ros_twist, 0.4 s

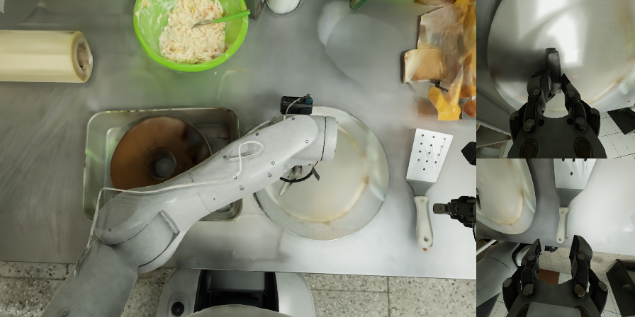R 281 -416 130, 6 18 -98, -5 -98 -19, 59. L 402 -125 25, 6 -13 -99, -6 -99 12, 19. Camera 244 14 822, 18 1 -98, 4 -100 0

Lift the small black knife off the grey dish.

right_twist: {linear: {x: 0.000, y: 0.000, z: 0.000}, angular: {x: 0.00, y: 0.00, z: 0.00}}
right_gripper: {position: 0.060}
left_twist: {linear: {x: -0.001, y: -0.001, z: 0.020}, angular: {x: -0.03, y: 0.00, z: -0.03}}
left_gripper: {position: 0.000}
